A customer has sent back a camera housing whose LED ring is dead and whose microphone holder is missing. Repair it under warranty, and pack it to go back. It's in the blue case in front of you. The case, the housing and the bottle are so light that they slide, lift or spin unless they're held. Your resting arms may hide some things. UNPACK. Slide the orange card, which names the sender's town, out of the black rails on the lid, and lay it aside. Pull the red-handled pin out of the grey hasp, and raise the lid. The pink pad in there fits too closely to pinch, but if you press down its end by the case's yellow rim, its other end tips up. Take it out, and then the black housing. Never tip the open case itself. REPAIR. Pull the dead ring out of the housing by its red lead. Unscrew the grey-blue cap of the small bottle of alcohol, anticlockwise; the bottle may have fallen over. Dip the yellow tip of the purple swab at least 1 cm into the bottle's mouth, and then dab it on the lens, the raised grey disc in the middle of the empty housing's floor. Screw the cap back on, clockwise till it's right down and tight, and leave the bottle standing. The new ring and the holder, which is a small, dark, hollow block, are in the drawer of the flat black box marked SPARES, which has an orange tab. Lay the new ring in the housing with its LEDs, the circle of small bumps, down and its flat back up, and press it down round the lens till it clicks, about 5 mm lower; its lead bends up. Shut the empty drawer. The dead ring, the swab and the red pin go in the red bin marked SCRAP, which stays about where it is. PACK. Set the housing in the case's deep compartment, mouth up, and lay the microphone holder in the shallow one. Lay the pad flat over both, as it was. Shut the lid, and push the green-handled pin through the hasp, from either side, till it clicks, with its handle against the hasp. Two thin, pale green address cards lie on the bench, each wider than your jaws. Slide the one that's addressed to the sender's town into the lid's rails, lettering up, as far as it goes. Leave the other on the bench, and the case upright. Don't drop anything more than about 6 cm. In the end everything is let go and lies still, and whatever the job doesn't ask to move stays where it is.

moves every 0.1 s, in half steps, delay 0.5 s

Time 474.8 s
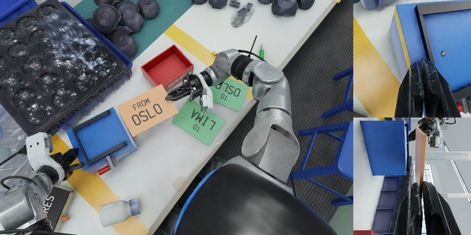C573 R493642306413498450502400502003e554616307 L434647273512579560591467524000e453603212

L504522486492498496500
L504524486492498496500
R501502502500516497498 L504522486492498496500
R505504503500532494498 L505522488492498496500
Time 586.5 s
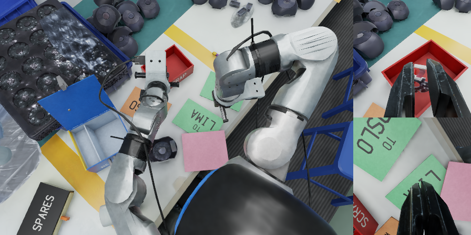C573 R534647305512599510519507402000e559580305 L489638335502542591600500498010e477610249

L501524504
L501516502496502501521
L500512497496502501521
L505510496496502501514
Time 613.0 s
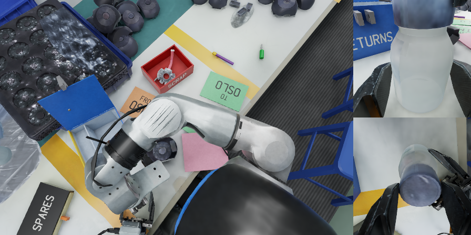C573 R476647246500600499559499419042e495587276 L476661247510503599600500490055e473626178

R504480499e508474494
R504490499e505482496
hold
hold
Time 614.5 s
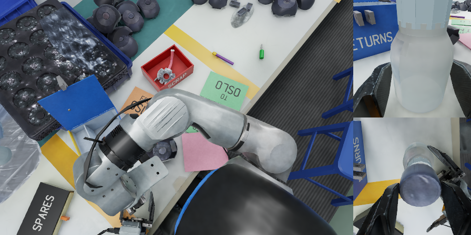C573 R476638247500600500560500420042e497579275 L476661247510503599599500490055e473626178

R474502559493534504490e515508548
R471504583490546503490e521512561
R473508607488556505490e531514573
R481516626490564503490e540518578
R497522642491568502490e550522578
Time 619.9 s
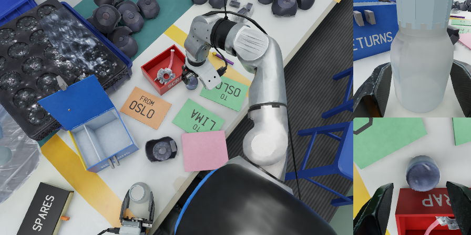C573 R515660333500600501420501439046e540592312 L476661247510503599599500490055e473626178

R511468507
R511468507
R511470507
R507476505
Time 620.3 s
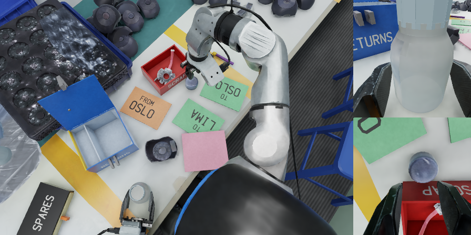C573 R516654333500600501420500440035e541589311 L476661247510503599599500490055e473626178

R504486502
R500494500
hold
hold
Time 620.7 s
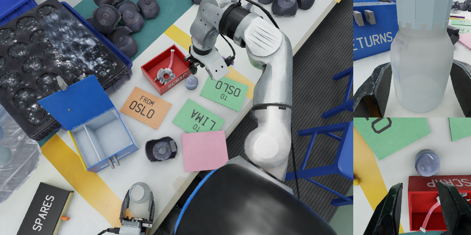C573 R518649334500600500420500440035e542587311 L476661247510503599599500490055e473626178

R496500501
R496500501
hold
hold
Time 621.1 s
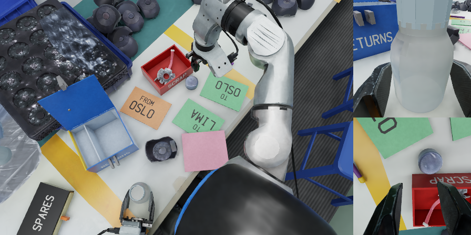C573 R519647335500600500420500440035e543586311 L476661247510503599599500490055e473626178

hold
R501502502e500500500
R506508510501504502500e503502500
R512518524507510505500e508506501
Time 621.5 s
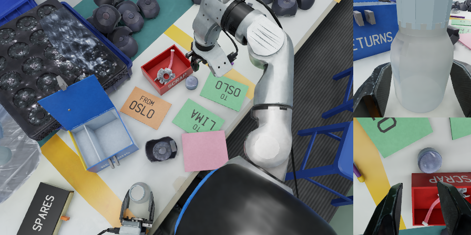C573 R519647335499600500420500440035e543586311 L476661247510503599599500490055e473626178

R522526539511514507500e516508500
R531532552516516510500e521510500
R539534561522512510500e523510499
R547530570525508511500e527510498
R550528571526500512500e527510498
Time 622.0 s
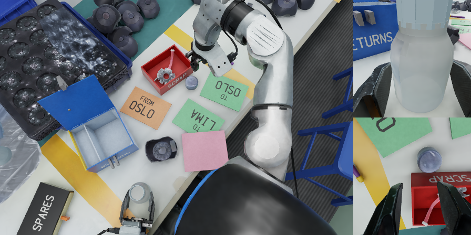C573 R519648337498600501419499441035e543587311 L476661247510503599599500490055e473626178

R555522568526492509500e529510497
R560514562526482509500e532506494
R559510545521472506500e529504494
R557508530515466503500e528504492
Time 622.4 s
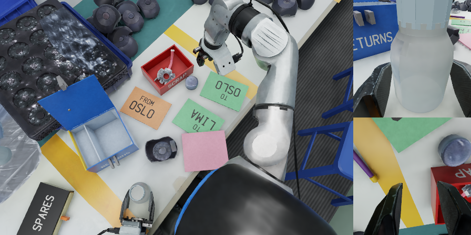C573 R524653344493599510415499448035e546588311 L476661247510503599599500490055e473626178

R556508513507462499500e525504492
R552506500502460496500e523502493
R548502491499462496500e520498493
R545502485496466493500e518498493
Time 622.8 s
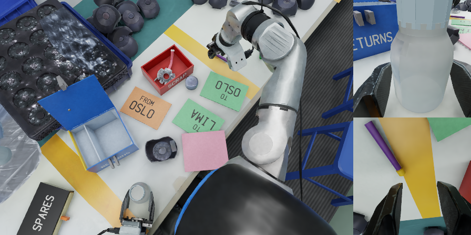C573 R533658355484596522418500443035e551590310 L476661247510503599599500490055e473626178

R540504482494474492500e513498494
R532504486495482494500e510500497
R523502493499492496500e506498498
R520500499
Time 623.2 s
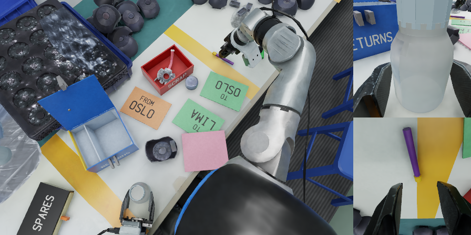C573 R542659356477595521434500425035e556591309 L476661247510503599599500490055e473626178

R516500500
R516500500
R514500501
R514500501
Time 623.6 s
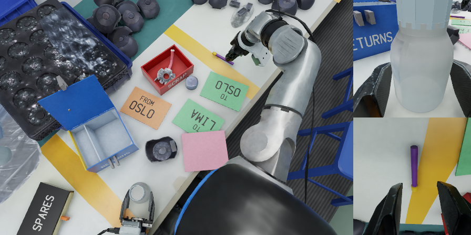C573 R545660354476596515444499417035e558590309 L476661247510503599599500490055e473626178

R513500502
R508500501
R506500500
hold
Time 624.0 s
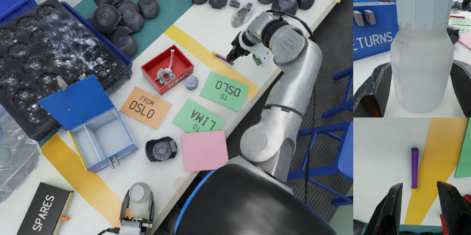C573 R546660354476596514445499417035e558590308 L476661247510503599599500490055e473626178

hold
hold
hold
R500512500
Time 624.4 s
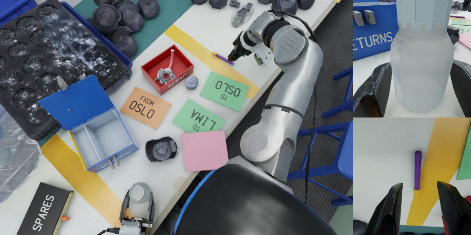C573 R547660354477596515444500417035e558590308 L476661247510503599599500490055e473626178

R500524500
R500530503
R497530505
R497530505
R500530506501498502500
R500518506
R500508506
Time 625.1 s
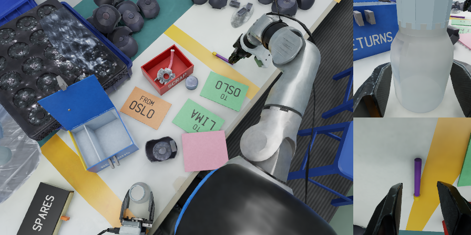C573 R548663353479597514445500417035e557592309 L476661247510503599599500490055e473626178

R498504504
R498504501500500500492
R500502503500500500492
R501500502500500500484
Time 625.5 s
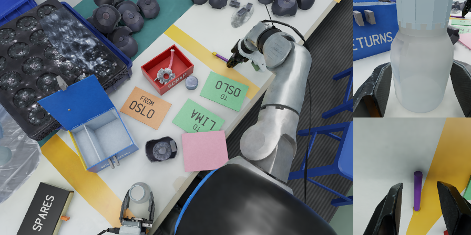C573 R548669353478597514445499416035e556596310 L476661247510503599599500490055e473626178

R501500502500502500484
R500500500500500500486
R500500500500500500489
R500500500500500500492
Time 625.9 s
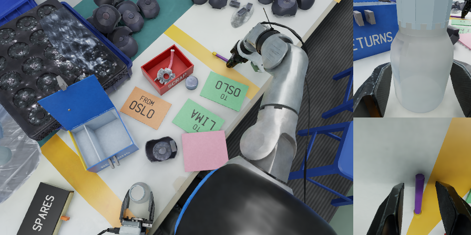C573 R548670354478597514445500416030e555597310 L476661247510503599599500490055e473626178

R500500500500500500493
R500500500500500500495
R500500500500500500495
R500488500
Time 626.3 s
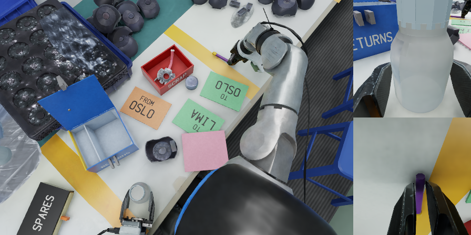C573 R548670354478597514445500416009e555597310 L476661247510503599599500490055e473626178

R500476500
R499468498
R502468496
R500470494
R500470494
R499474496
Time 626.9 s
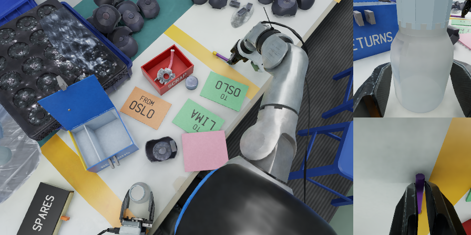C573 R547668354477596515445499417008e556596310 L476661247510503599599500490055e473626178

R496474493
R492474488
R490472485
R487474485
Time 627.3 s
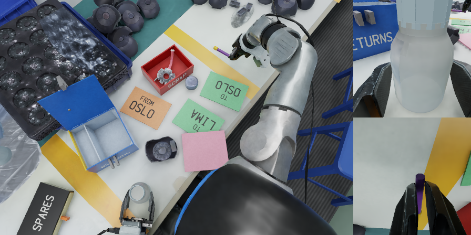C573 R547662354477596515444500417008e557592309 L476661247510503599599500490055e473626178

R484474485
R484472485
R484470485
R487478488
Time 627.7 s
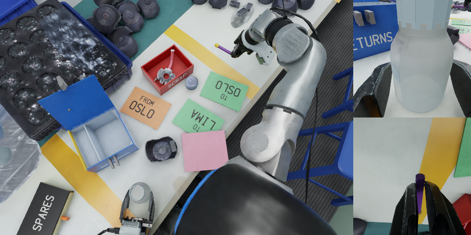C573 R547656353477596514444499417008e559588307 L476661247510503599599500490055e473626178

R489488493
R489496499
R490496503
R490496503
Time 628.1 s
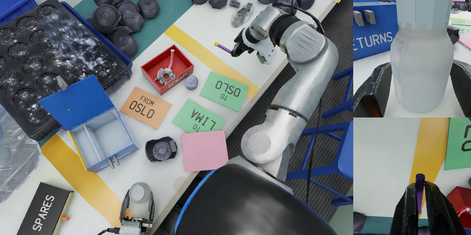C573 R546652351478596514444499417008e561585305 L476661247510503599599500490055e473626178

R490496503
R490496503
R491498502
R496498501
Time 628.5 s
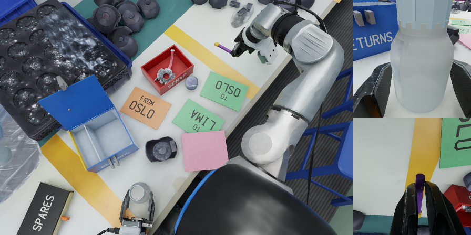C573 R546650349478597513444499417008e563583304 L476661247510503599599500490055e473626178

hold
hold
hold
R496500498e500500500
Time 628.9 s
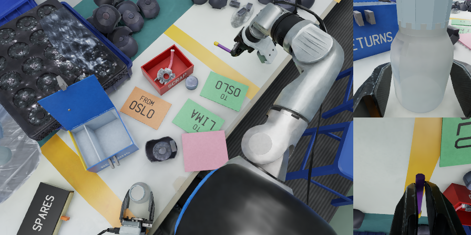C573 R545650349478597514445499417008e563583304 L476661247510503599599500490055e473626178

R489502496498500504493e498500501
R478504493496500508493e497502503
R466508487495500512493e495502504
R455510481492500515493e495504504
R445510476490500519493e494504505
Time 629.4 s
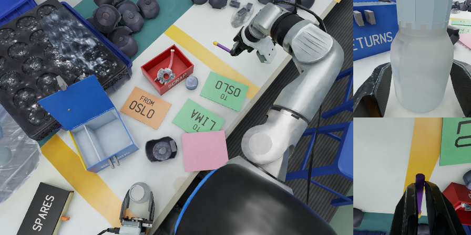C573 R545650349478596514445499416008e562583305 L476661247510503599599500490055e473626178

R434510472488502523493e492504506
R423508465485502526493e492506506
R417508458482502528493e490506506
R412504452481504530493e490506506
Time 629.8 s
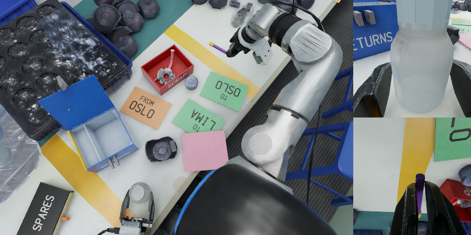C573 R541650348474596512446496416008e562584305 L476661247510503599599500490055e473626178

R407500446476506531493e488506508
R404496440472506532492e487508509
R402492434469508532492e487508509
R401484430468510533492e485508507
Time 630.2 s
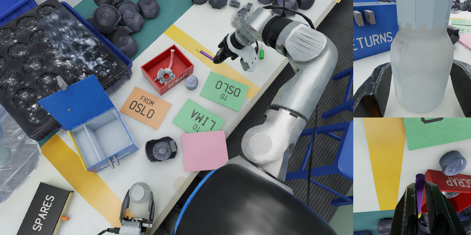C573 R528653342460592504447481417008e560585306 L476661247510503599599500490055e473626178

R403480423463512531492e485508507
R406476420458512528492e484508509
R410472416455512525492e481510508
R413464414451512523492e482510507
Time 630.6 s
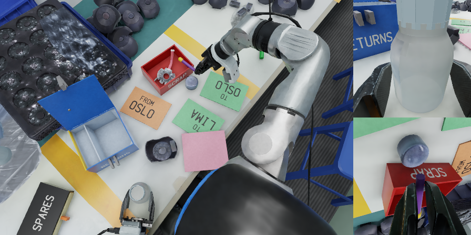C573 R512653332445583492450460423008e558586308 L476661247510503599599500490055e473626178

R419458411449514520492e482510507
R425456409446514517492e482510507
R434456407444514511492e482510507
R441454406441512508492e480510507
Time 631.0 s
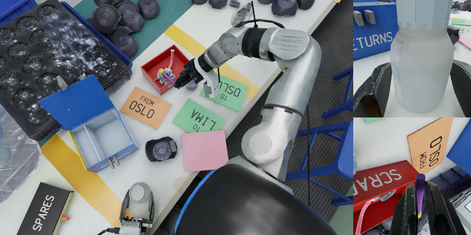C573 R498651320434573480452439436008e555588309 L476661247510503599599500490055e473626178

R448452408439510502492e480510507
R456452408438508498492e478510505
R462450409438506495492e480510504
R469446411438504492492e480510504
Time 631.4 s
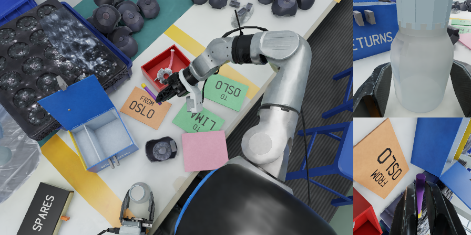C573 R485646305426558467455420460008e552589310 L476661247510503599599500490055e473626178

R476446413437502488492e481510503
R483448415439500484492e481510503
R490448417439498481492e481510503
R495448420441496480492e481508503
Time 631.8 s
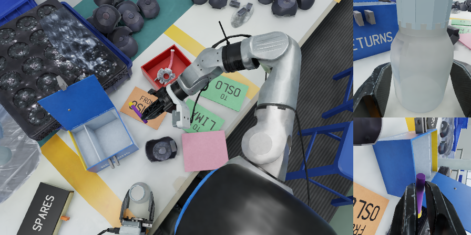C573 R477639289424545453453412492008e548592311 L476661247510503599599500490055e473626178

R501450423442492478492e481510503
R504450428447490477492e483510501
R507450431449488477492e483508501
R511452436452488478492e484506500
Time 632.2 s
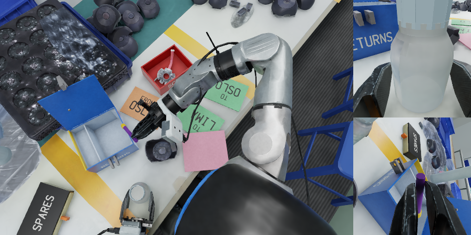C573 R474632275427533441445419523008e545593312 L476661247510503599599500490055e473626178

R513454441455488478492e484506500
R516456447458488478492e487506500
R517458452462486480492e487506500
R516460457466486482492e487506500
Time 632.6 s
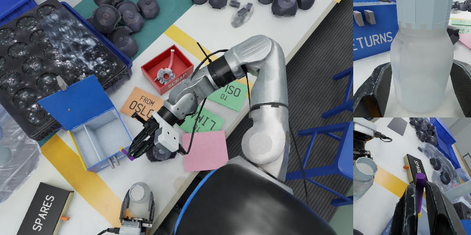C573 R474625262433522429434439543008e542595312 L476661247510503599599500490055e473626178

R514464461470488483492e489504499
R514468467474488488492e490504501
R514472473478490490492e492502499
R512476480484492493492e494502500
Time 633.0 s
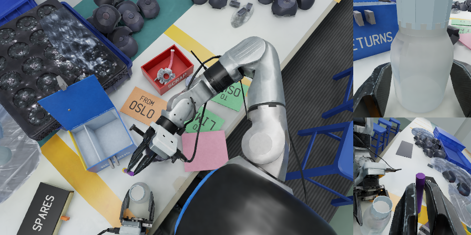C573 R477618252441511420423463551008e539597312 L476661247510503599599500490055e473626178

R510480484488494495492e497500500
R505484488492496499492e497500500
R505488490494496500492
R504488492
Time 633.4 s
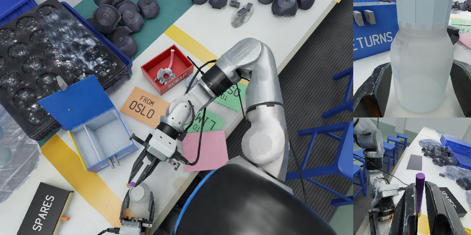C573 R478614248447505416417477551008e538597312 L476661247510503599599500490055e473626178

R504490492
R505490493
R503492495
R502494496
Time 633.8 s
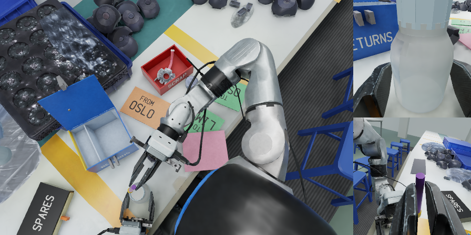C573 R479613247448503415416481551008e538598312 L476661247510503599599500490055e473626178

R500496497
hold
hold
hold
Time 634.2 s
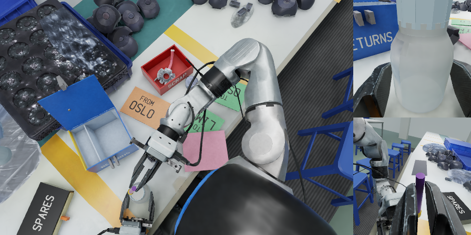C573 R479612246449502414415482550008e537598312 L476661247510503599599500490055e473626178

hold
R500512500
R499524498
R498534501
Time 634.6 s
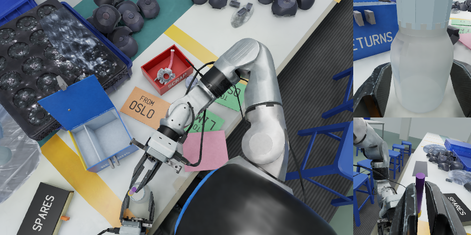C573 R480612246449501414415482550008e537598312 L476661247510503599599500490055e473626178

R498540501
R498534501
R500534500
R498534501
R500536500
R500534500
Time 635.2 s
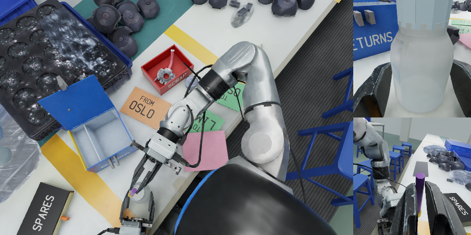C573 R479616245449500414415483550008e536601312 L476661247510503599599500490055e473626178

R501532502
R501528502
R501524502
R503524500
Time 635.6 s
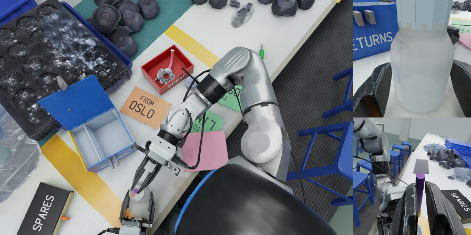C573 R479620245449500414415482550008e535604311 L476661247510503599599500490055e473626178

R503522500
R503522500
R503520500
R503518500
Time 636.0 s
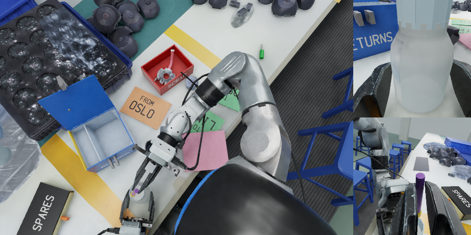C573 R479624245449500414416482550008e535607311 L476661247510503599599500490055e473626178

R503518500
R504518499
R504518499
R504518499
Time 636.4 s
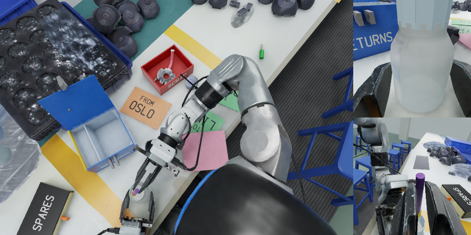C573 R478627245448500414416482551008e534609310 L476661247510503599599500490055e473626178

R504518499
R506518498
R506516498
R506516498
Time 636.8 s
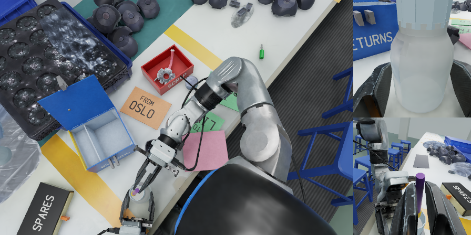C573 R478629245448500414416482551008e534611310 L476661247510503599599500490055e473626178

R504518499
R504516499
R506512500
R507508499
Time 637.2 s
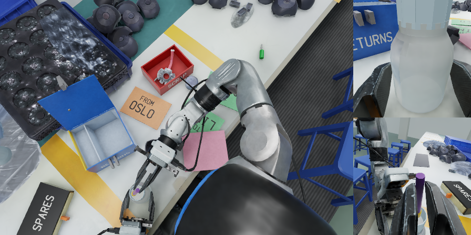C573 R478631245448500414416482551008e534612309 L476661247510503599599500490055e473626178

R506508498
R506508498
R506508498
R504506499
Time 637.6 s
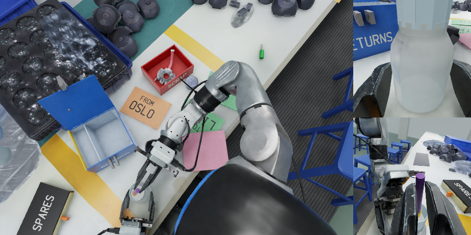C573 R478632245448500415416482551008e534613309 L476661247510503599599500490055e473626178

R503504500
hold
hold
R500490500
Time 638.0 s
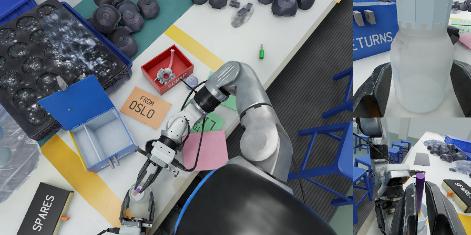C573 R479633245448501414416482551008e534613309 L476661247510503599599500490055e473626178

R500478500
R500466497
R499462498
R499460498
R496460498
R496458498
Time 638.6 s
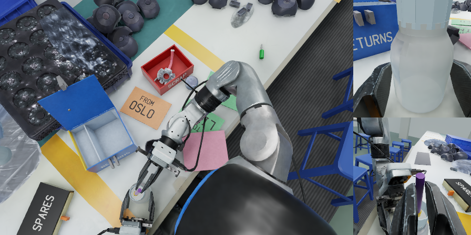C573 R479632245449501414415482550008e534612309 L476661247510503599599500490055e473626178

R496468498
R497480500
R496488498
R496492501
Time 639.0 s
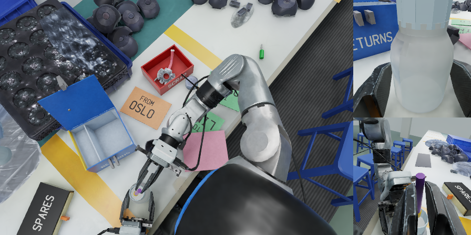C573 R480626245450502414415482549008e535608310 L476661247510503599599500490055e473626178

R496492501
R496492501
R496492501
R496494501
